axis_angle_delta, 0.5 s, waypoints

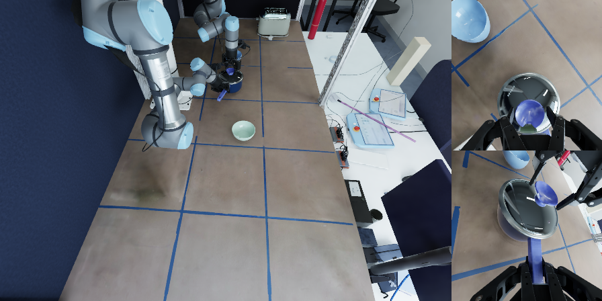R 356 -6 67, 52 28 -81, 85 -18 49, 28. L 379 128 129, 0 0 -100, 78 -63 0, 75. Camera 427 -1131 987, -4 58 -82, 100 6 -1

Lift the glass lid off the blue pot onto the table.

right position: 0.0 0.0 0.0; gripper: 0.0
left position: -0.2 0.1 0.1; rotation: 0.92 0.28 0.29 0.1; gripper: 2.3
